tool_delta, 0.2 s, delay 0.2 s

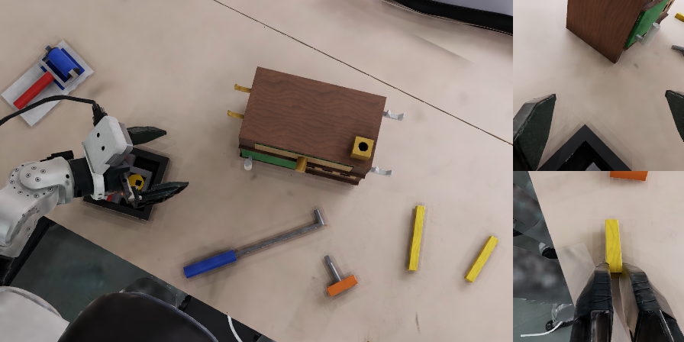R 179 821 -114, -54 51 67, 79 1 62, 10. L -119 780 170, 87 39 28, 40 -27 -87, 82. Camera 832, 0 98 19, 100 0 0

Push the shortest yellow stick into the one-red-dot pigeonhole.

R554513497486508509490 L500500500500500500500
